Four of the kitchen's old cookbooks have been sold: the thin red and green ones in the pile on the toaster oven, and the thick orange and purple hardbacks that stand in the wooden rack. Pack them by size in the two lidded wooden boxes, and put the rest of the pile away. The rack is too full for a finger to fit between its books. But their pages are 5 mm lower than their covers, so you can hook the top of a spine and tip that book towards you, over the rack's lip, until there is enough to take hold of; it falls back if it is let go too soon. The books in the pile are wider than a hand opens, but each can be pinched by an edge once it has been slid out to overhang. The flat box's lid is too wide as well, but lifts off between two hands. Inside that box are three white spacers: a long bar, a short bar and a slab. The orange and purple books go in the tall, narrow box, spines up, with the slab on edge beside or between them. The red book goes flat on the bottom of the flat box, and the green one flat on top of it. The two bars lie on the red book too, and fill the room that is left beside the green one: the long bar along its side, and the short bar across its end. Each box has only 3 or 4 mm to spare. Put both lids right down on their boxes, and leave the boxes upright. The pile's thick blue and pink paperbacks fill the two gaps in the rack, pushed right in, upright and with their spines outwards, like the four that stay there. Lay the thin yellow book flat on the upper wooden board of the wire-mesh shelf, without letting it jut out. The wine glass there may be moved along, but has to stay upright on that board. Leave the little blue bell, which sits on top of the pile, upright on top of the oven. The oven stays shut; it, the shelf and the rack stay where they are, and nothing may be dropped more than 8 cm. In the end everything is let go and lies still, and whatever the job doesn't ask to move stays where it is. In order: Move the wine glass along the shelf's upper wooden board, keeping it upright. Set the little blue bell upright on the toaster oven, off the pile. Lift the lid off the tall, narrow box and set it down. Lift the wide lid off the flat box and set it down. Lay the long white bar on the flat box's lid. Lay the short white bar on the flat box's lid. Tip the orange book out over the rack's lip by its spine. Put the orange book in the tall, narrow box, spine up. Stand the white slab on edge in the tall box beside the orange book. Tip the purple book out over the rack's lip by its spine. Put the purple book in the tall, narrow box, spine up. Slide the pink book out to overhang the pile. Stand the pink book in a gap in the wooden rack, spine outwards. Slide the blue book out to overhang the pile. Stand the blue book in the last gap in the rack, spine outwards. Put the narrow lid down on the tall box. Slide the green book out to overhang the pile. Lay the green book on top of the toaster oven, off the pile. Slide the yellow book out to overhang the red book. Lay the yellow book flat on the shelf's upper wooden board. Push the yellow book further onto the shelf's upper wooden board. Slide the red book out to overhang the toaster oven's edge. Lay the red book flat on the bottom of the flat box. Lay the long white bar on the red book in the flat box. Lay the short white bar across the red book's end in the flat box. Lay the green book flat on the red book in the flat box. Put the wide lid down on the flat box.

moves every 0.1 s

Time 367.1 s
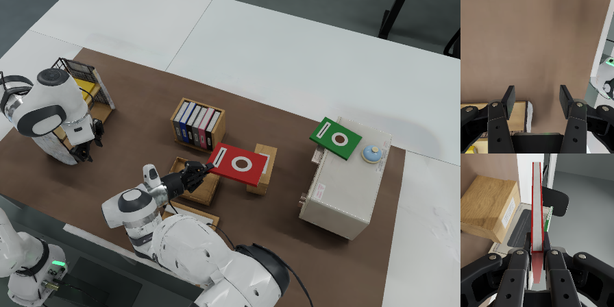C560 R477742378581521555508404525013e495667270 L379740390495600497466496406059e298665307

R466531512499503504490 L479473515501501496500
R462532513500503504490 L475470517501500496500
R470528511499503503490 L480475513501501497500
R469530512499503503490 L480474514501501496500
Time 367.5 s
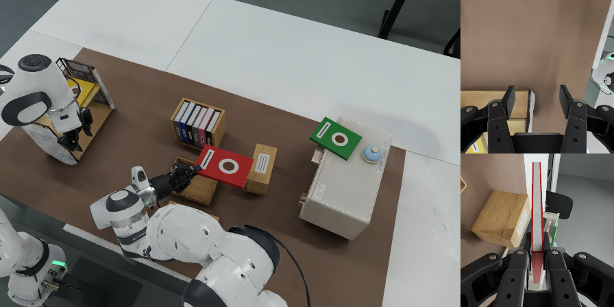C560 R466748379580523556511404524013e493672281 L372732395496600499469498405059e296666305

R468532512499504503490 L480473515501501496500
R464533512500504503490 L477470518501500496500
R471529510499504502490 L481475514501501497500
R469532510499504502490 L489484508500502497500
